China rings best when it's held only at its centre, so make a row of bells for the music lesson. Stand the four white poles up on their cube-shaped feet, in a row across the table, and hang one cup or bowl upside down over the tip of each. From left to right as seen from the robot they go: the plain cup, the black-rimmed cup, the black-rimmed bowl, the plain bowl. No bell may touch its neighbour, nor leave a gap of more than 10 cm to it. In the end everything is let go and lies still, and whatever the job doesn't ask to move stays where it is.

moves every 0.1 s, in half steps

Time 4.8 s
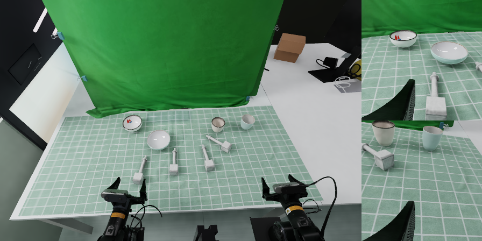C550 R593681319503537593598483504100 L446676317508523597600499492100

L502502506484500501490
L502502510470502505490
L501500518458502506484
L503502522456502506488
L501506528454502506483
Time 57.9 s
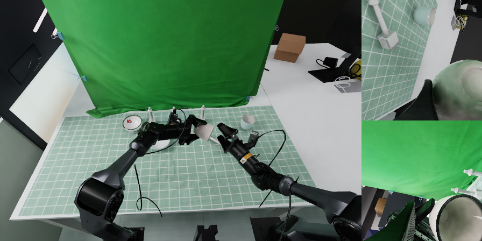C550 R536649356445497584515598513099 L519652361583542537532410529067

R531532575492516456500 L470530541526504541500
R531544575488516453500 L468530545526502541500
R533552574484512453500 L466526546526502539500
R533556570482510451500 L466524548526502539500
R535558568480508451500 L464520550526502539500
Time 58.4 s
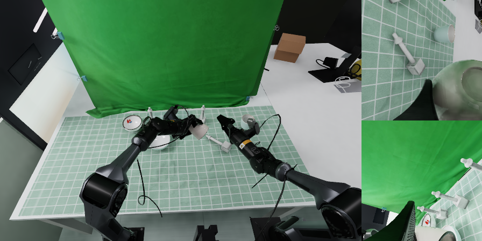C550 R543655372457519588547588504099 L512658369570557543560421508067

R535560564480506451500 L462518552528502541500
R537560562478504451500 L459516554530500541500
R541560560478502451500 L459512556530500541500
R545560558476500453500 L461508556530502539500
R549560556476500453500 L461506558528502539500
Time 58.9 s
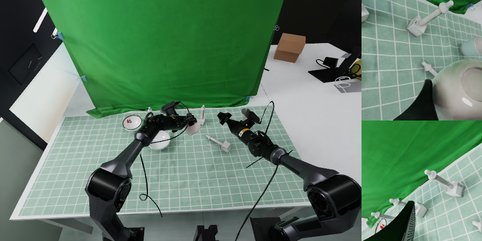C550 R550664384468541585572569493099 L505662379554566552581442492067

R556556555476498453500 L463502558530502539500
R560554553474496453500 L463500558530502539500
R566552549474494455500 L463496558530504539500
R570550547472492457500 L465494556530504539500
R576546545472492459500 L467490557532506542500
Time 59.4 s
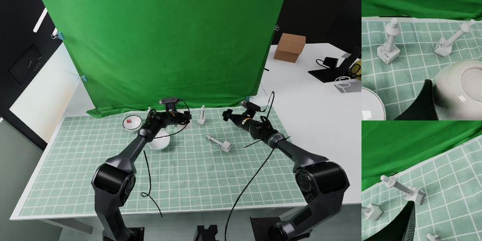C550 R562672395481561577590542488099 L497664389537570562593470479067

R578542544470492461500 L469488559532506542500
R584538538470490461500 L471484559532508540500
R589538534468488460500 L475480557530508539500
R565530519477490471500 L484482541523506525500
R561530513477490475500 L495482524515502513500
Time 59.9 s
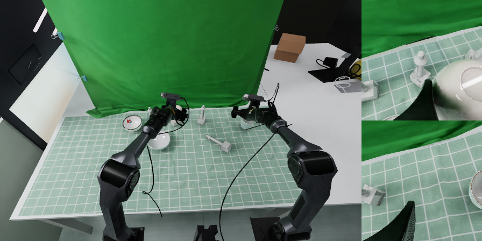C550 R576677402492576565598519491099 L491664398522567571596498471067

R556530511477490479500 L503484512510502502500
R559528513477492479500 L506486510508500500500
R546524506483494485500 L506486508508500498500
R540524502485496487500 L506486508508500498500
R536524500485496487500 L508488506506500498500
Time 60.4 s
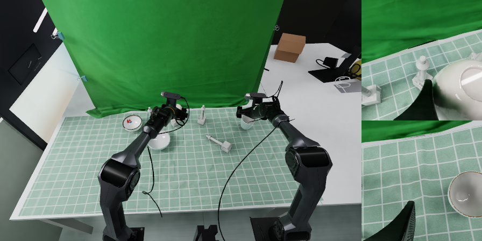C550 R583679405496582557599509495099 L490663399522566572596500471067

R534524500484496489500 L504492502
R532522499486496489500 L502496502
R532522499486496491500
R530520499488496491500
R530520497486498493500
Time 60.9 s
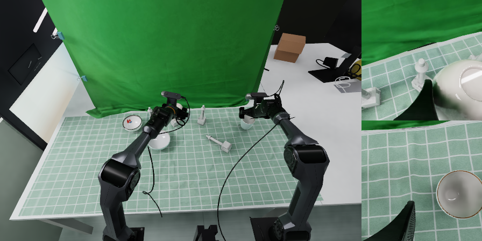C550 R588682405498586551600503499099 L491662400522564573596500471067

R528518497488498493500
R522516497490500496500
R516514497492500496500
R514512497494502498500
R512512497494502498500
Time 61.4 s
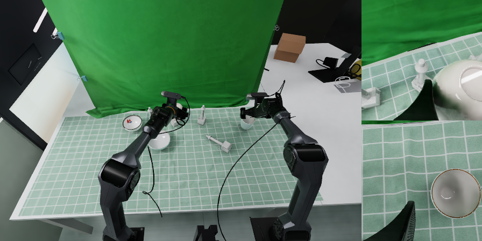C550 R589682405499587549600501501099 L491662400522564573596500471067

R512512497494502498500
R512512497
R510510498
R508506498
R504502500
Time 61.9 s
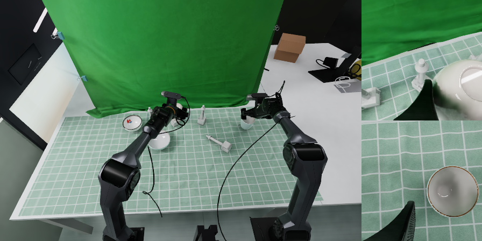C550 R591684405500588547600500500099 L491662400522564573596500471067

hold
hold
hold
L493500528
L485500557502500500500
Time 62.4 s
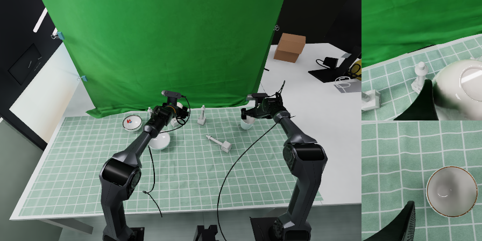C550 R591684405500588547600500500099 L491662401522564574596500471067

L479504575
L473526575
L475544569498500500500
L484542547
L491550528
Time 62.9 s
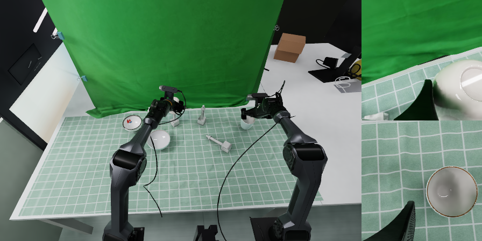C550 R591684405500588547600500500099 L487668416522563574596500472067

L497550518
L499548514
L500546508
L496544504
L496538502
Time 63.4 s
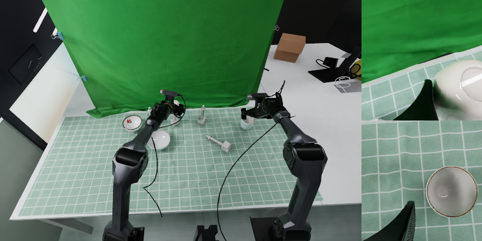C550 R591684405500588547600500500099 L487676419522563575596500471067

L496532500
L496530500
L496526498
L496526498
L494526500
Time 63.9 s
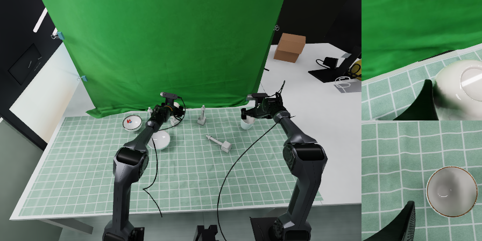C550 R591684405500588547600500500099 L487680420523562575596500471067

L494526500
L494520498
L496514498
L496510496
L496508496
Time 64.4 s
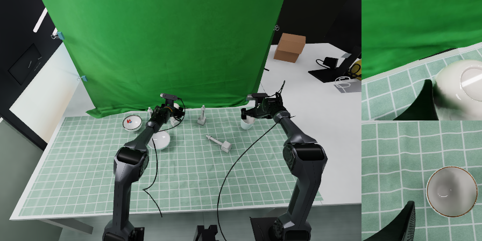C550 R591684405500588547600500500099 L487682420523562575596500471067

L496508496
L496508496
L498508496
L498508496
L498508496
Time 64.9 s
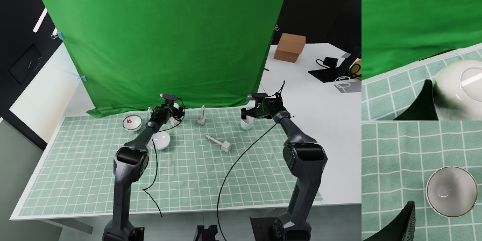C550 R591684405500588547600500500099 L486682420523562575596500471067

L498506496
L498506496
L498506496
L500506498
L500504498
L500504498
L500504498
L500504498
L500504498
L500504498
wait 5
L500502500500500500534
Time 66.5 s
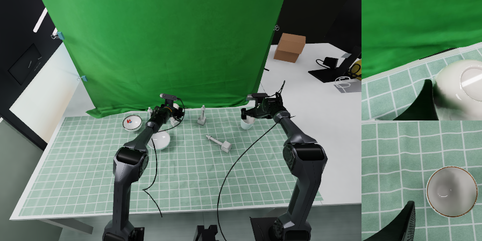C550 R591684405500588547600500500099 L486683420523563575596500471073

L500502500500500500534
L500500502502500500521
L502494504
L502494504
L502494504
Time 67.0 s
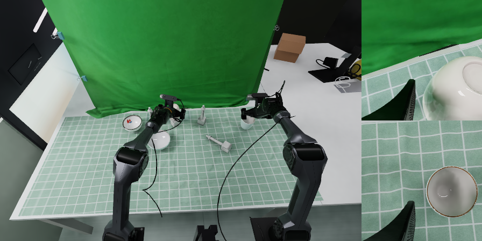C550 R591684405500588547600500500099 L486684419522563574596500471099

L502494504
L500496504
L500498502
hold
hold
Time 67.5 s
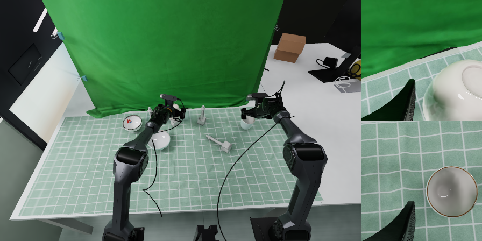C550 R591684405500588547600500500099 L486683420523562575596500471099

hold
R499528512 L495488484
R499552522 L491478470
R499564530 L490468463
R499544522 L493466478
R499528520 L493464478
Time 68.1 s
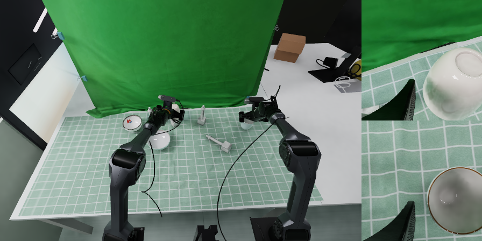C550 R591694408500589545600500500099 L485680414522563574596500471099

R499516518 L491468474
R499514518 L491468472
R499514516 L493468476
R499512514 L495472480
R499508514 L495478482
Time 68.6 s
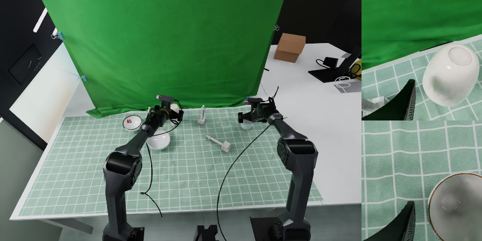C550 R591697410500589545600500500099 L483676410523563575596500471099

R499506512 L495480484498500500500
R499506512 L497482484
R499506512 L497482484
R499506512 L495486484
R500502508 L497492488
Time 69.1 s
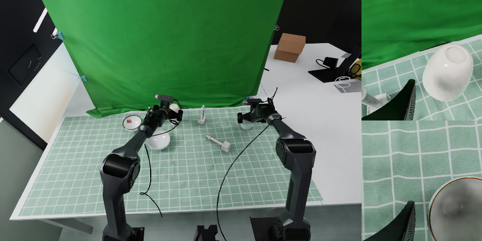C550 R591700411500589545600500500099 L483673408523562575596500471099

R500498506 L498496490
R500496506504500500494 L498496494
R498496506504500500494 L498496494
R500496506504500500488 L498496494
R500498504502500500488 L498496494
